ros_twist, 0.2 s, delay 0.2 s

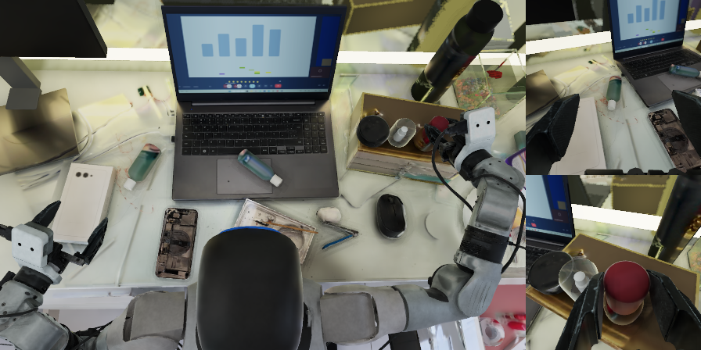R 341 -356 171, 87 25 -43, 27 -96 -1, 35. L 164 285 183, 90 -35 -25, -36 -93 1, 82. Camera -8 10 839, 35 -4 -94, -2 -100 4

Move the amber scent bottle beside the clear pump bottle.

right_twist: {linear: {x: 0.002, y: 0.001, z: -0.002}, angular: {x: 0.00, y: 0.00, z: 0.00}}
right_gripper: {position: 0.022}
left_twist: {linear: {x: 0.000, y: 0.000, z: 0.000}, angular: {x: 0.00, y: 0.00, z: 0.00}}
left_gripper: {position: 0.082}
